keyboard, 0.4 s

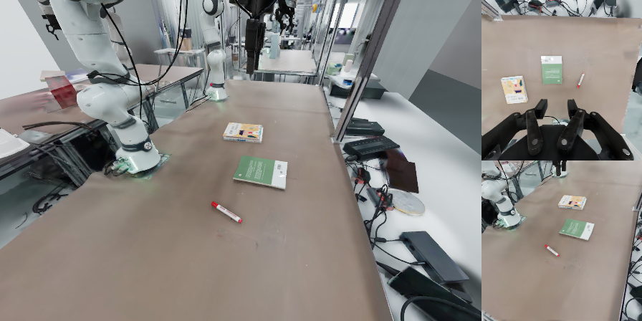R 36 109 561, -7 100 -2, -25 -4 -97, 45. Camera 580, 0 64 77, 100 0 0

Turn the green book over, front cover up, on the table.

> d13 f44 w19 k5 j1
